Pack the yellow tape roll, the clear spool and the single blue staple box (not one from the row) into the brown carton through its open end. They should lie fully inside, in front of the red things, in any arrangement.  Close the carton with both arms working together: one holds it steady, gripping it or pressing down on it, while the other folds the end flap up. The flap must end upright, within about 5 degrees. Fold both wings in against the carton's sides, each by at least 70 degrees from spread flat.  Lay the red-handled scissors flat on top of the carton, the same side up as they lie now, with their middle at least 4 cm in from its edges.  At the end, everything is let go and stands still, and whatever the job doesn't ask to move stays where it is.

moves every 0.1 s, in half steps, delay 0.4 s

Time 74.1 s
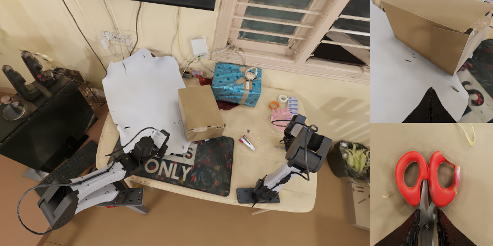C559 R655742348547588491480500402022 L484711353556546569577501436000

R497510485492500500500
R497510485491500502500
R497510485491500502500
R497510485491500502500
R497510485493500503500
R495510485493500503500
R495510485493500503500
R495510485493500503500
R495510485493500503500
R495510485493500503500
R486492470487500505500
R475474456481500510500
R473442455481500510500
R474410461484498509500
R470374506498484502500
R469350548511470494500
R435358582521450497500
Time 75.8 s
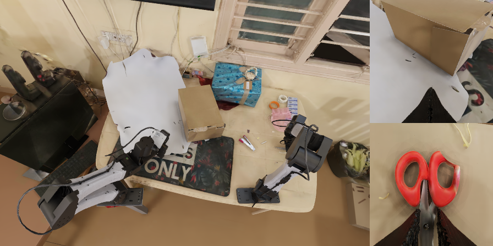C559 R654742346546588487480496402022 L484711353556546569577501436000

R398380602524432503500
R370398598521422505500
R363404591520420504500
R360400580522420501500
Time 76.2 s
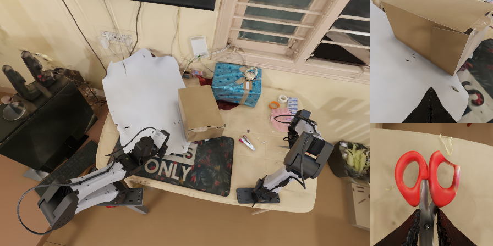C559 R652728346546588488485494401022 L484711353556546569577501436000

R356392575525418499500
R349394561524418501500
R343396553524416501500
R336414548518416502500
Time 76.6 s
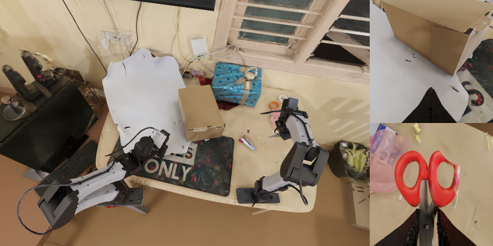C559 R634716361545589511523501403022 L484711353556546569577501436000

R332428547512416503500
R330436548510418502500
R330440548508418502500
R328456548502422500500
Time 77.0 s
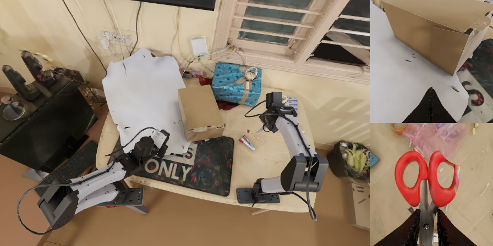C559 R611705371535587534560506420022 L484711353556546569577501436000

R326462547500424500500
R324466547500426502500
R324468545502428502500
R327468544503432503500
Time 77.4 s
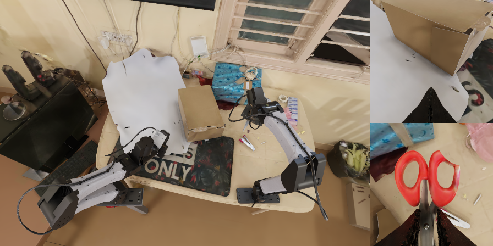C559 R586700379520587545587506451022 L484711353556546569577501436000

R325468541507436504500
R338470538509444506500
R349470532508450508500
R382482525507464508500
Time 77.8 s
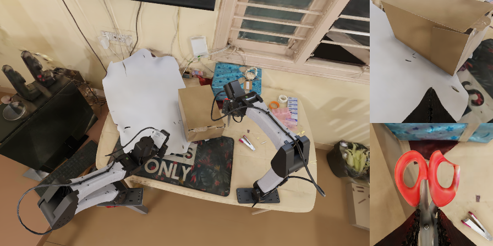C559 R560700387506589546599502484022 L484711353556546569577501436000

R403492520505472507500
R434504510501482504500
R451506508499486504500
R462500506499490506500
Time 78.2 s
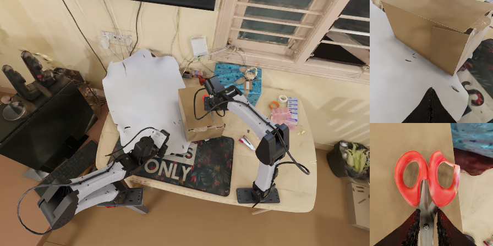C559 R538701395495589546600500509022 L484711353556546569577501436000

R464494504501492506500
R471486510507494508500
R478480518511496506500
R478480516511496506500
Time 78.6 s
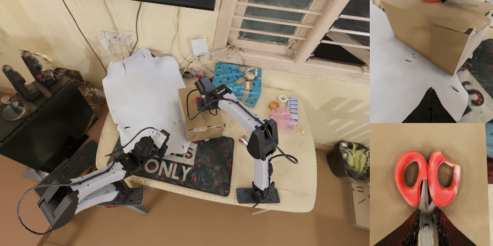C559 R531707398495590543599498515022 L484711353556546569577501436000

R477480513511496506500
R475480513511494506500
R475480513511496506500
R475480513511496506500
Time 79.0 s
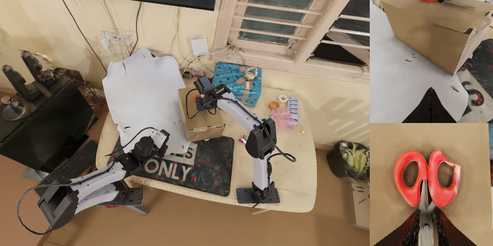C559 R530707399495590543599498515022 L484711353556546569577501436000

R475480513511496506500
R475480513511496506500
R477480513511496506500
R479480514509496506500
R479480512509496506500
R479480512509496506500
R481480510509496506500
R481480510509496506500
R481480510509496506500
R481480510509496506500
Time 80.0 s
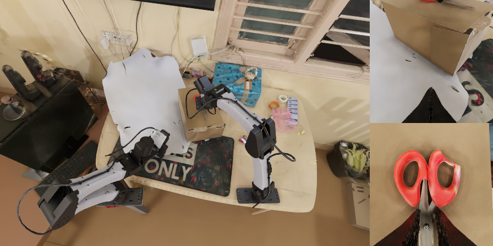C559 R530707400495590544599498516022 L484711353556546569577501436000

R481480510509496506500
R482480508509496506500
R484482507507498504500
R487484503505498503500
R489484502
R489484502
